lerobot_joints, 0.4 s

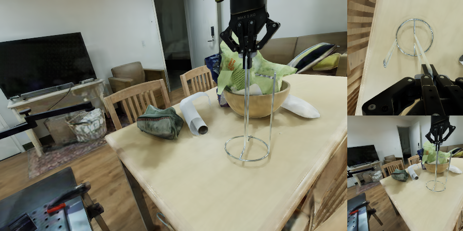R joints -13 22 0 -93 -1 115 -26, 648 -153 302, -1 -1 -100, -22 98 -1, 5. Camera 237 -379 396, 52 74 -43, 76 -63 -16
{"j1.pos": -12.7, "j2.pos": 21.9, "j3.pos": -0.2, "j4.pos": -93.1, "j5.pos": -1.2, "j6.pos": 115.2, "j7.pos": -26.1, "grip.pos": 5}

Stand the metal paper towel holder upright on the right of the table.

{"j1.pos": -15.4, "j2.pos": 29.2, "j3.pos": -0.3, "j4.pos": -83.9, "j5.pos": 0.1, "j6.pos": 113.2, "j7.pos": -30.5, "grip.pos": 0}
